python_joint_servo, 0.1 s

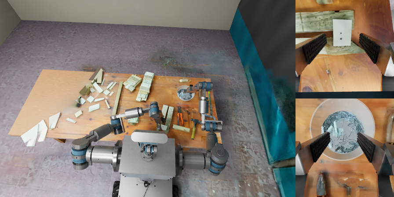R joints 156 -77 -101 -54 18 94 -1, 693 -354 101, 41 1 -91, 4 -100 0, 56. L joints -133 -112 162 -76 -42 93 22, 348 -111 64, -7 -25 -97, -97 26 0, 67. Camera -159 -1 1385, 51 2 -86, 6 -100 1
right.servo_j([2.727, -1.335, -1.769, -0.936, 0.321, 1.648, -0.020])
right.gripper.move(0.056)
left.servo_j([-2.318, -1.959, 2.830, -1.320, -0.729, 1.621, 0.380])
left.gripper.move(0.067)

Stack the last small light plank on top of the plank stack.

right.servo_j([2.721, -1.332, -1.768, -0.931, 0.329, 1.645, -0.034])
right.gripper.move(0.057)
left.servo_j([-2.279, -1.958, 2.811, -1.305, -0.693, 1.602, 0.444])
left.gripper.move(0.066)
